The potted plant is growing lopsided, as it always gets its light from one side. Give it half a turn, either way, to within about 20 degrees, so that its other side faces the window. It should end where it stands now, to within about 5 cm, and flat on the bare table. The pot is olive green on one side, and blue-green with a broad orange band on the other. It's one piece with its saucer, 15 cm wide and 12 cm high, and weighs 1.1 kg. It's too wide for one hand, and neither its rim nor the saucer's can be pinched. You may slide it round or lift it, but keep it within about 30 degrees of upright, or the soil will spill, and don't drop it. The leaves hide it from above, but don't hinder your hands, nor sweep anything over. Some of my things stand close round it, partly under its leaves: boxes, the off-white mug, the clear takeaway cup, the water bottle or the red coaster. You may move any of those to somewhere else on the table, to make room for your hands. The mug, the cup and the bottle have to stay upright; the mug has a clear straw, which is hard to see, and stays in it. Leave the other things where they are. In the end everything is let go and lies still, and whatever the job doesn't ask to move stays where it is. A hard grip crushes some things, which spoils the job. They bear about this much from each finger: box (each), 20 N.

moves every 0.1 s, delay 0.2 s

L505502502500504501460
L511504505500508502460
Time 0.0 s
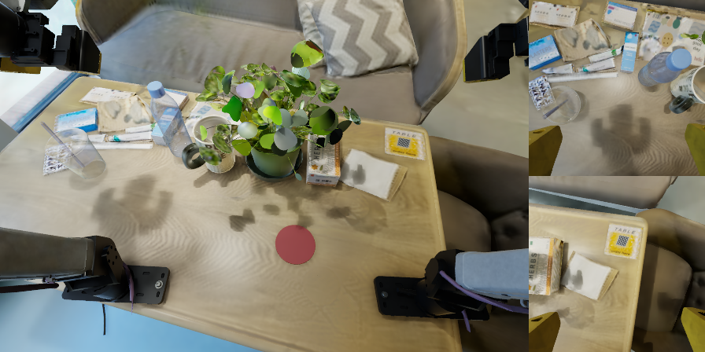C557 R593565337502589546600500496095 L417564345503588547600499495095

L528508508498519504467
L542510511496528506486
L557511517495539508493
L564510520496546510500
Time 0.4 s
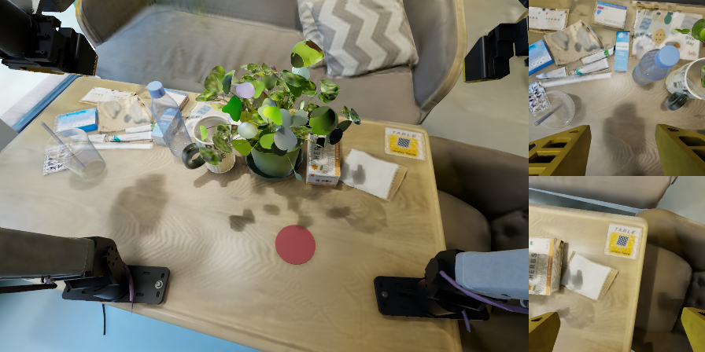C557 R593565337502589546600500496095 L426566346509589544598501479043

L562512521498550510500
L559516518498552510500
L551523516497553509500
L547528516496554509500
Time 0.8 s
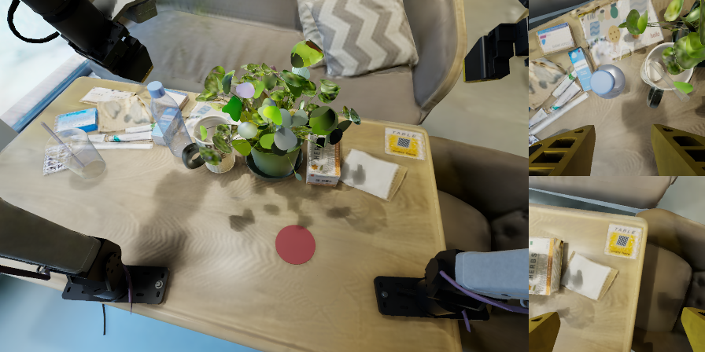C557 R593565337502589546600500496095 L447572353519593531576506435042

L540533513495555509500
L535536510494555508500
L530537510494554508500
L527538510494552507500
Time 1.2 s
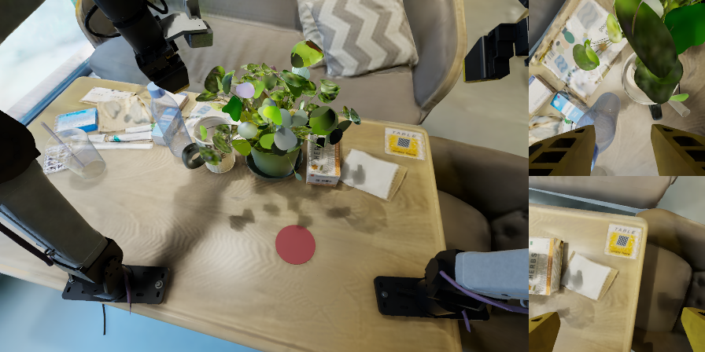C557 R593565337502589546600500496095 L459582359521596516539507408042

L525539513496543505500
L523539514497534503500
L514531504497522501500
L507523496496513500500
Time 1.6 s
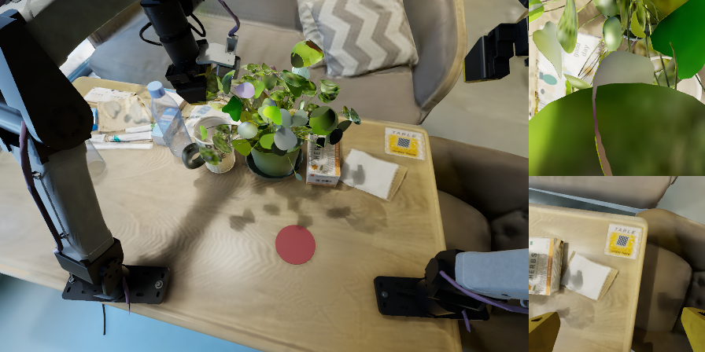C557 R593565337502589546600500496095 L468598365517599500489501401042

L502512493497507500500
L501506493497504500500
L502501495498503499500
L502500495498502499500
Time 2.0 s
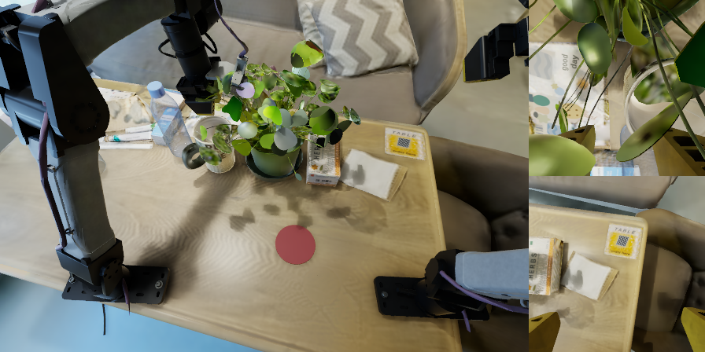C557 R593565337502589546600500496095 L470604365515599496480500402042

L502500494498502499500
L501500494498502499500
L501500494
L501499495
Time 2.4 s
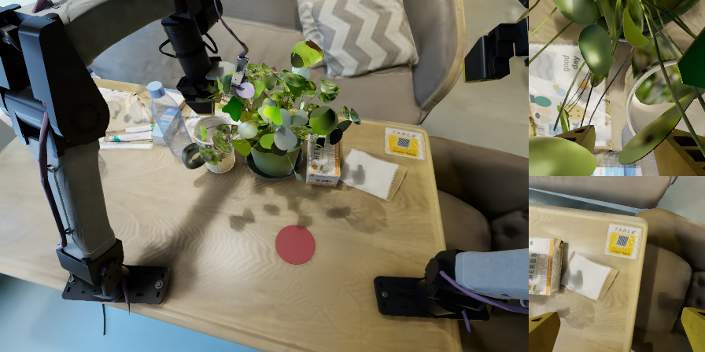C557 R593565337502589546600500496095 L470604365516599497480500402042

L501498496
L501499496
L500499497
L499499498
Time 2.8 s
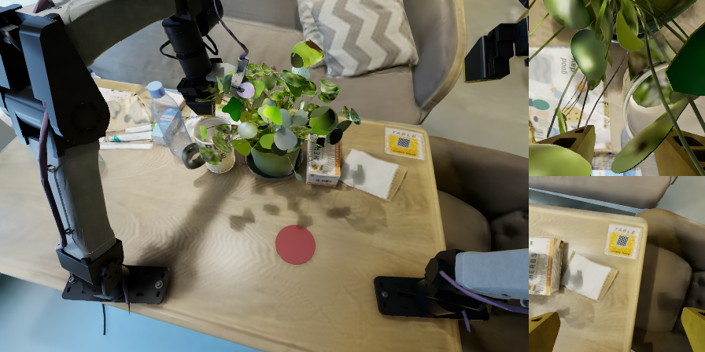C557 R593565337502589546600500496095 L470604364516599495478499402042

L499498499
L499498499
L499498500
L499498500
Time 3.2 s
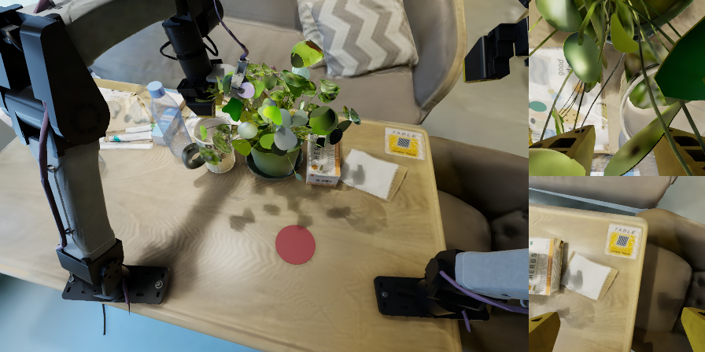C557 R593565337502589546600500496095 L470604363516599494478498402042

L500497501
L500497501
L500498501
L500498501
L500498501
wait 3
L503507506502500499500
L506514511505499498500
L506524508504499499500
L506532504502499499500
L505529501500500500500
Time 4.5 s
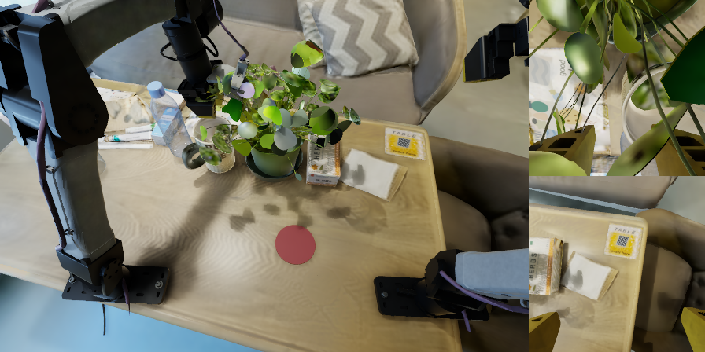C557 R593565337502589546600500496095 L470607364517598496478499402042

L504524499499500500500
L504514502500499500492
L503510502500499500492
L503507502500499500484
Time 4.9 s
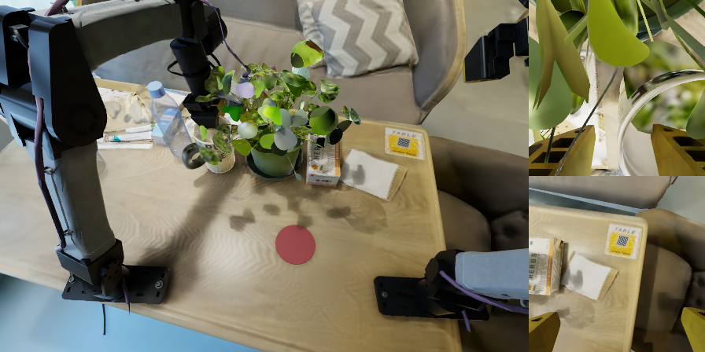C557 R593565337502589546600500496095 L471614363516598494477498403041

L503507501500499500484
L502507500500499500484
L502507500500499500486
L501505500499499501488
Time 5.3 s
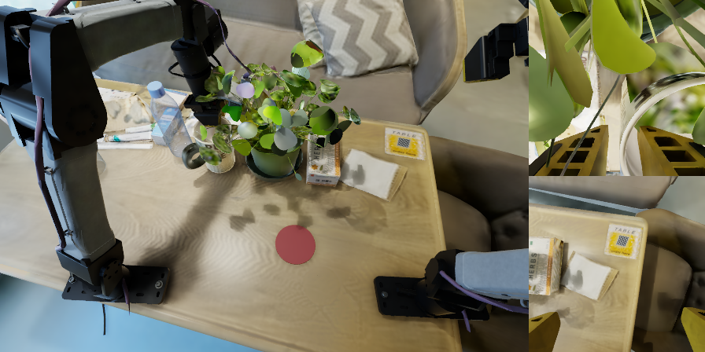C557 R593565337502589546600500496095 L471615363517598495477499403017

L501503501500499500492
L500502501500499500494
L499502500499499501495
L499502499499500501495
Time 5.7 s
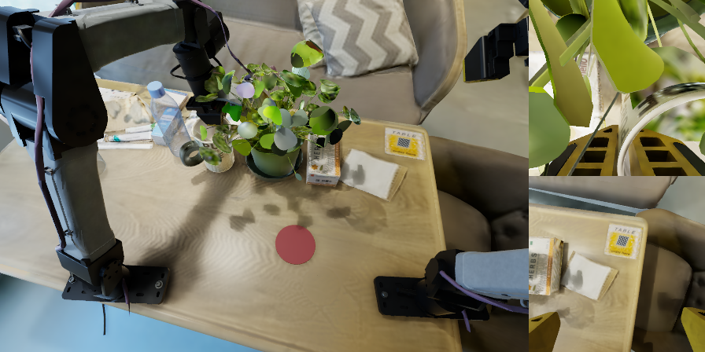C557 R593565337502589546600500496095 L472615363517599495478499402006

L498498495497500501495
L496493491495500502495
L497482493496500502495
L498472495497500501495
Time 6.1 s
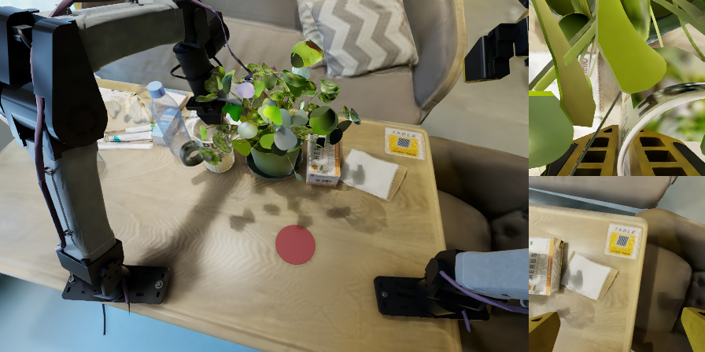C557 R593565337502589546600500496095 L472615363517599495478499402006

L500469501500500500495
L501472502501500499495
L499483499
L498491496
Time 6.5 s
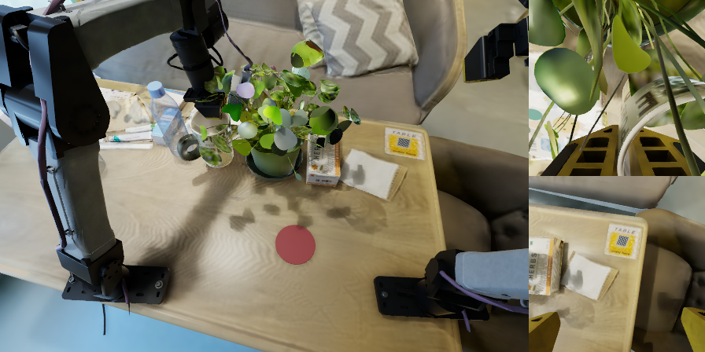C557 R593565337502589546600500496095 L472608364517598496478500402006

L498495496
L499496497
L499495498
L499494499
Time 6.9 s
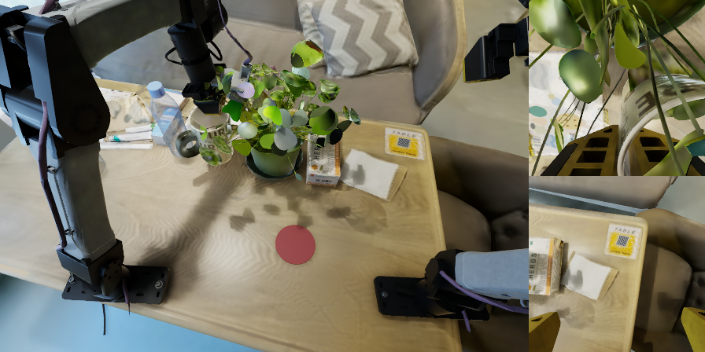C557 R593565337502589546600500496095 L472607364516599495478499402006

L499494499
L500496499
hold
hold
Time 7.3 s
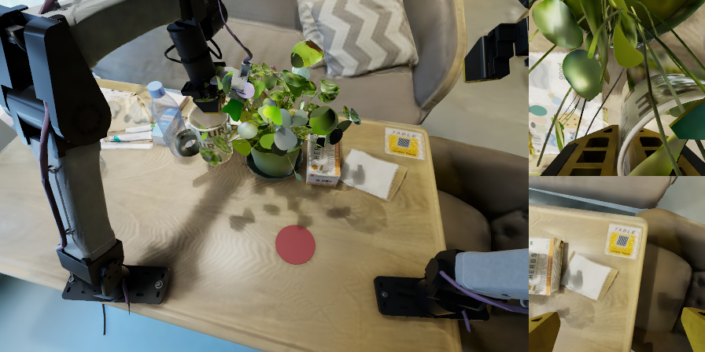C557 R593565337502589546600500496095 L472606364516599495478499402006

hold
hold
hold
L502499499502495499495
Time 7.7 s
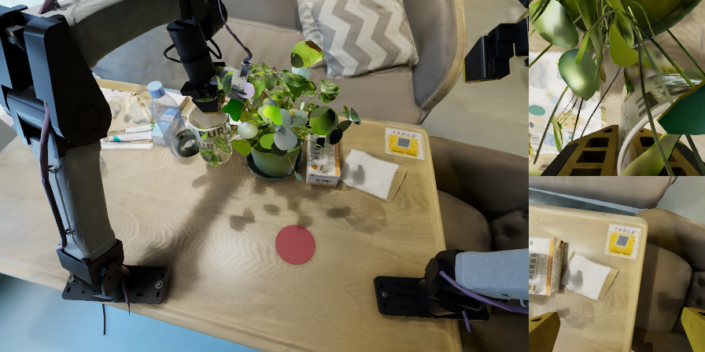C557 R593565337502589546600500496095 L472606363516599494478498402006

L503499497503489499495
L501497478502481499495
L500490460502475500495
L499478438503472500495
L498471428505470500495
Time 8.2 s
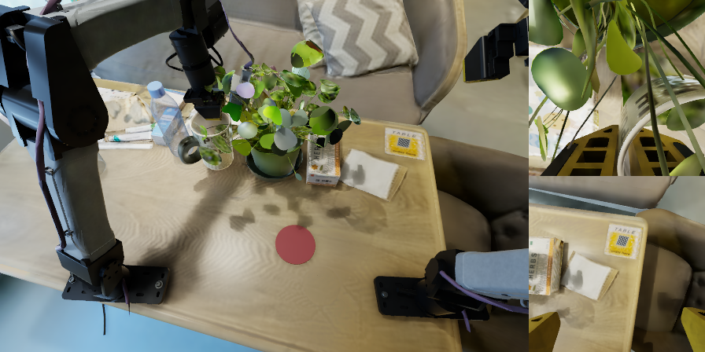C557 R593565337502589546600500496095 L472609359515599493488495401006

L496476423505469500495
L494484422505468500495
L492496425504469500495
L490504428505470499495
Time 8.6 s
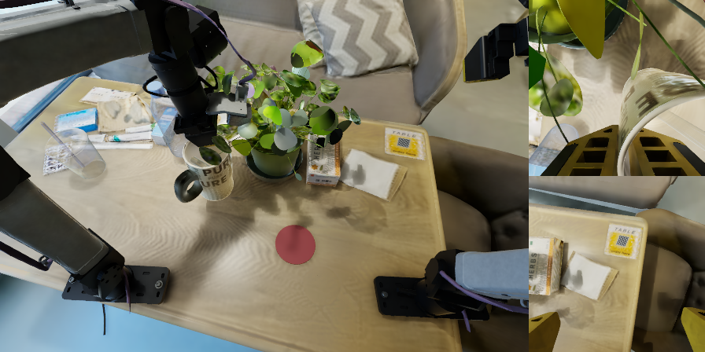C557 R593565337502589546600500496095 L472602333516599497511496401006

L489513440505475498495
L490518450505480498495
L495521471505486497495
L501521487506491496495
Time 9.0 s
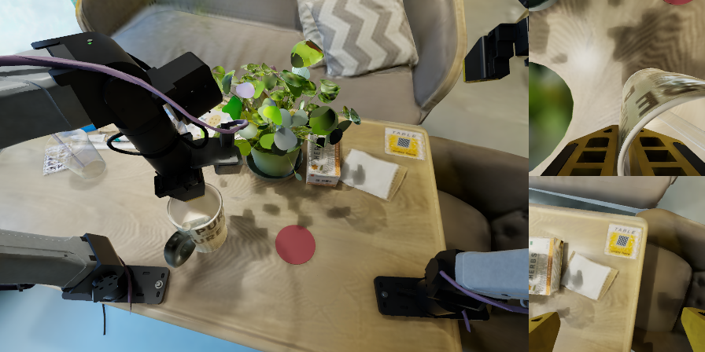C557 R593565337502589546600500496095 L467604303514599501531497405006

L505522501506493495495
L506523507507495495495
L505520509506496496495
L504517507505498497495
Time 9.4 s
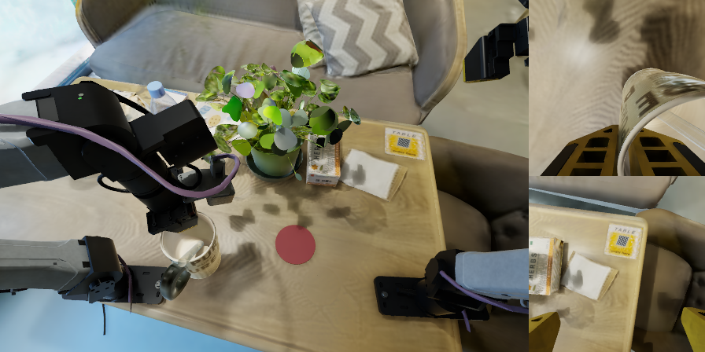C557 R593565337502589546600500496095 L465611297512599502536497407006

L505509507505498496537
L506505507505498496537
L504503507505499496524
L502504505504499498500
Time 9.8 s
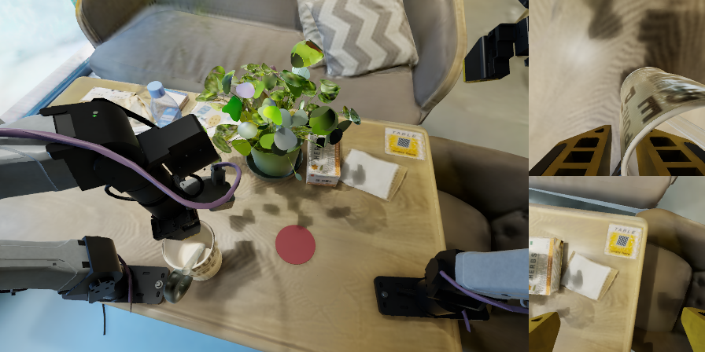C557 R593565337502589546600500496095 L465614297513599502537497407041

L502505505504499498500
L501505505504499499500
L501505505504499499500
L501506505504499499500
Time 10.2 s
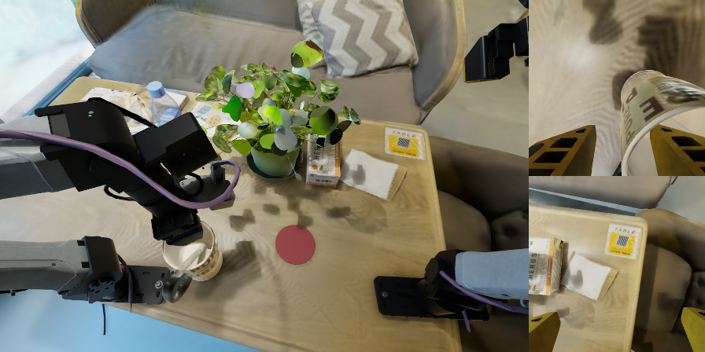C557 R593565337502589546600500496095 L465614297514599502538497407041

L501505506504499499500
L501505505504499499500
L500503505503499500500
L500502504
L500501503
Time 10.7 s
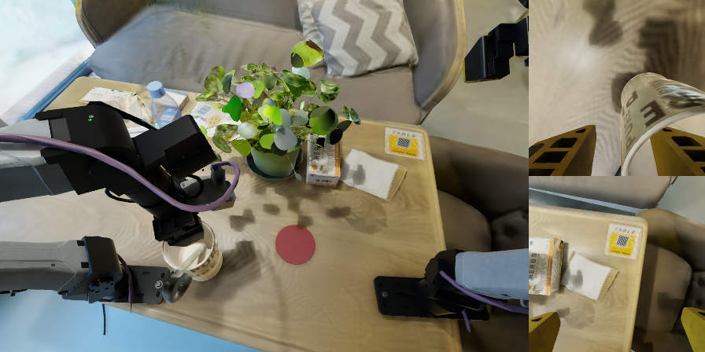C557 R593565337502589546600500496095 L466615298515599504538498407041

hold
hold
hold
hold
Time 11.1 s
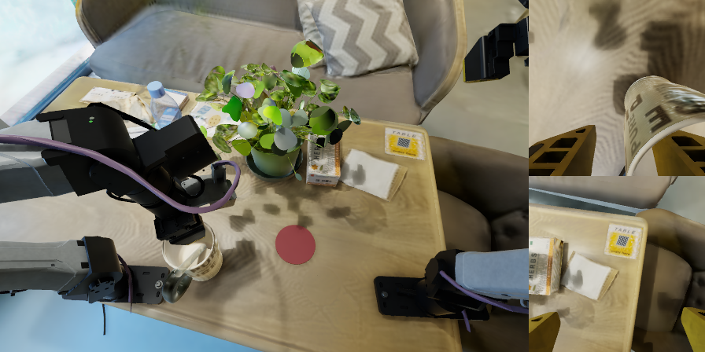C557 R593565337502589546600500496095 L466615298515599506538499408041

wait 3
R493502505502493501500 L492497495498501502500
R486504510504486502500 L485493491497501505500
R472509517507474503500 L481481489497501504500
R461512521509464504500 L480469490498501502500
R449517526510454506500 L488461496501500498500
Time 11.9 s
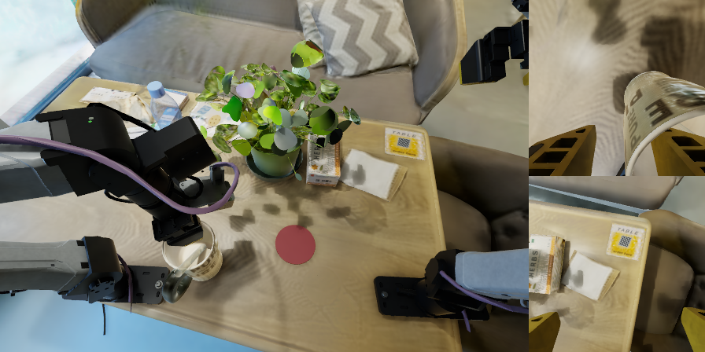C557 R591568339497588547600501505095 L463615297512599504538499408041

R443519529511448507500 L492461501503499495500
R440524532511445508500 L502467514507493492500
R439528532510443509500 L510470526511487489500
R438531527510443510500 L527474541516478483540
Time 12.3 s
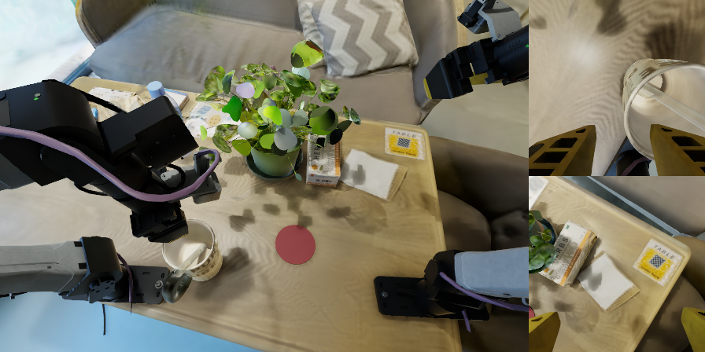C557 R576576347470585543587506548095 L461604297516598507541500409041

R437532523510443511500 L541476554521470477540
R435535516510443511500 L555484560524464471534
R435537512510443512500 L563492563526461468514
R436537507510443513500 L567506556525462468507
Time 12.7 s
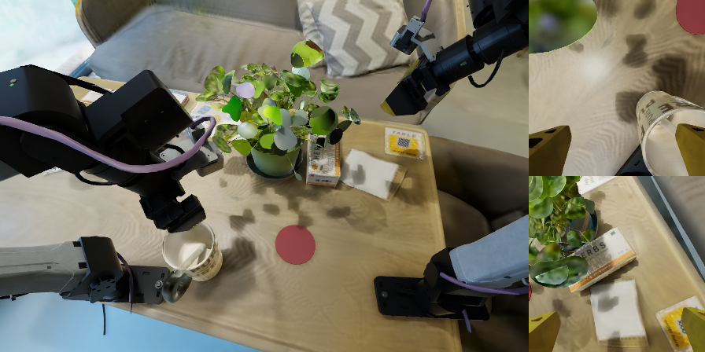C557 R559592355445581521548510587095 L469600309527592527562505422087

R437538503509444514500 L568511554525462467500
R438539497506446514500 L564518548522468471500
R439540492502447514500 L559523545519474476500
R448533495500456512500 L545521543514482483500
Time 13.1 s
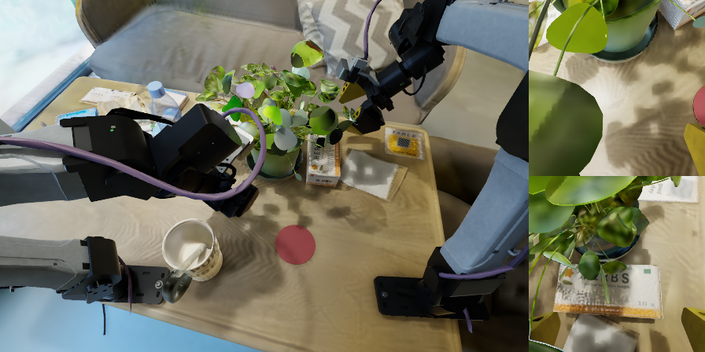C557 R542607360435576495500507600095 L484610320530581550582506442093

R456526498499465510500 L534517540510489488500
R470513498498477508500 L522506534508493491500
R479504497498484507500 L513500529506494493500
R489497491495491505500 L509493520505496495500
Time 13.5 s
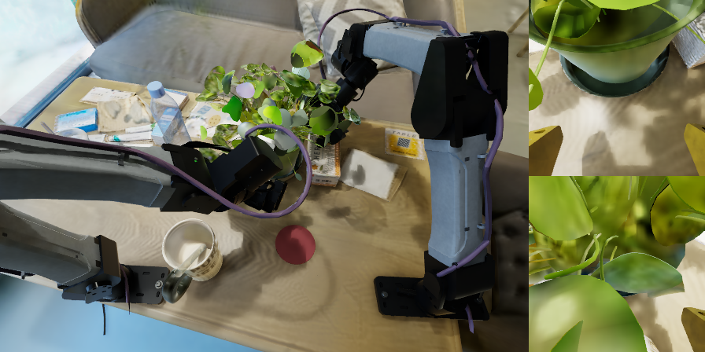C557 R525622364438573470456500590095 L495623329527574561590503456093

R494494488494495504500 L508490513505498496500
R497494486492498503500 L508489510505499496500
R497494487492499502500 L507489509504499497500
R496495488492499502500 L506490509504499497500
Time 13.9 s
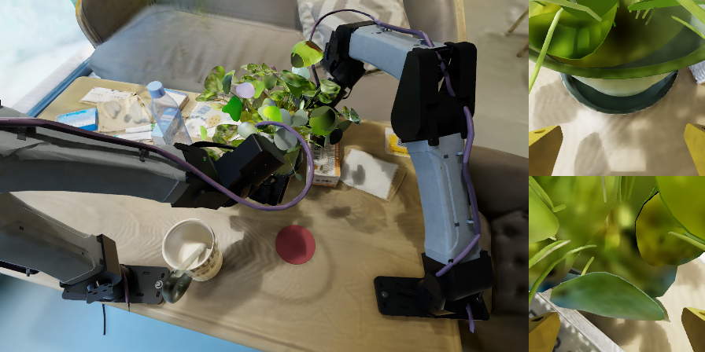C557 R522623365440572466447496585095 L497624333527572563591501460093

R496495489492500502500 L506491508504499498500
R497496490493500502500 L505491508503499498500
R498497491494500501500 L504493506503499499500
R499498495497500501500 L502496504
